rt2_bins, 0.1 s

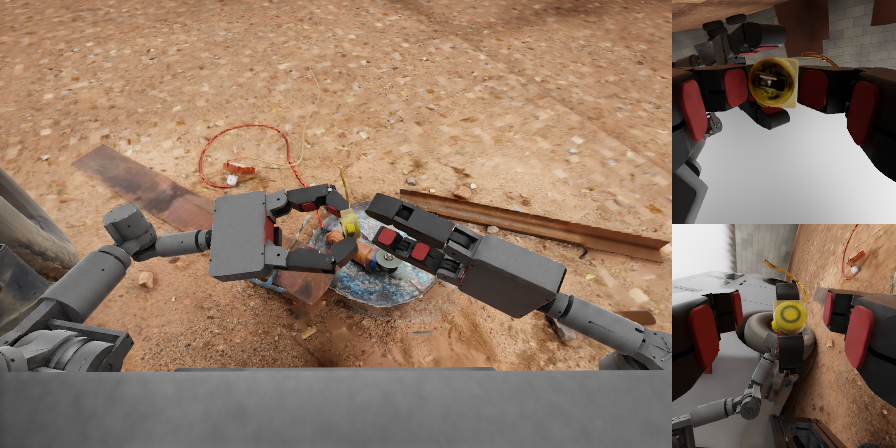R 502 -86 461, 56 83 -7, 15 -18 -97, 106. L 522 -34 444, 4 -98 18, 97 9 25, 25. Base. Camera 139 0 951, 59 0 -80, 0 -100 0

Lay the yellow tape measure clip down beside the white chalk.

0 128 128 128 128 128 128 0 129 128 128 127 130 129 219 128 128 128
